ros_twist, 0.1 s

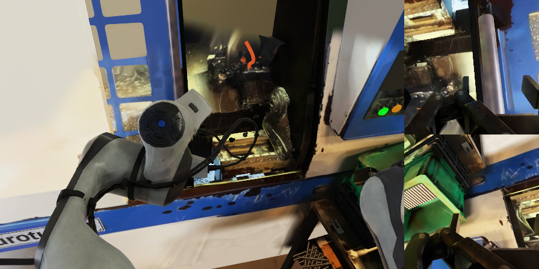R 345 -265 402, 48 0 -88, 0 100 0, 88. L 404 225 422, 68 13 -72, -18 98 1, 65. Camera -122 53 966, 69 15 -71, 21 -98 0

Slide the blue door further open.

right_twist: {linear: {x: 0.000, y: 0.000, z: 0.000}, angular: {x: 0.00, y: 0.00, z: 0.00}}
right_gripper: {position: 0.088}
left_twist: {linear: {x: 0.036, y: 0.006, z: -0.038}, angular: {x: 0.00, y: 0.00, z: 0.00}}
left_gripper: {position: 0.064}
